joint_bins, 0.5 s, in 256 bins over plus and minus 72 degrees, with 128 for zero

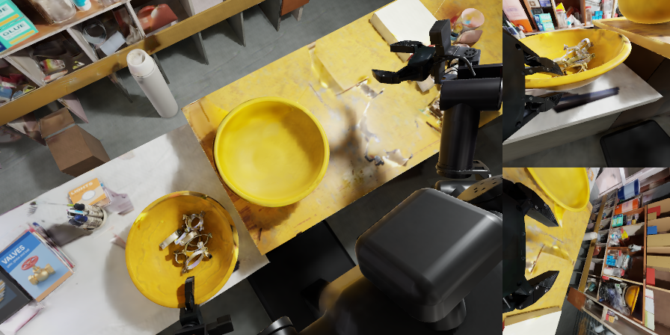R joints -5 -21 -33 -116 20 53 75, 481 -452 363, 76 30 -58, 37 -93 2, 103. L joints 23 79 -53 -95 -25 10 30, 193 422 51, 66 -21 -72, -69 22 -69, 43. Camera 199 179 1153, 22 -14 -97, -51 -86 0

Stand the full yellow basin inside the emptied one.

128 128 128 128 128 128 128 255 127 127 128 130 128 127 127 0
